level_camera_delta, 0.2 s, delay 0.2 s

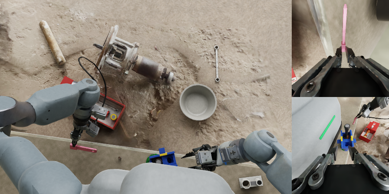R 140 1224 19, -69 70 -15, -20 2 98, 37. L -293 1386 97, -29 78 -55, -14 -61 -78, 12. Camera 1551, 0 98 21, 100 0 0

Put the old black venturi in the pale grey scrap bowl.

R459481515500499507499 L523509460491491504488
